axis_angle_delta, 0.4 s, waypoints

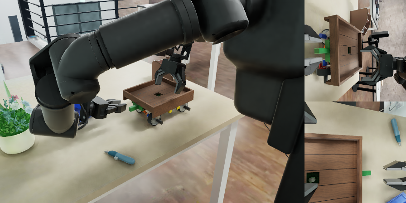R 345 35 122, -2 35 -94, 100 6 0, 100. L 394 220 100, 6 -96 -28, -100 -6 -1, 29. Camera -322 627 551, 69 -54 -47, -62 -79 0

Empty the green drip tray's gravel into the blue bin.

right position: 0.1 -0.2 -2.4; rotation: -0.80 0.07 -0.59 1.3; gripper: 9.9
left position: 0.0 -3.0 -2.6; rotation: -0.85 -0.12 -0.52 0.8; gripper: 3.0
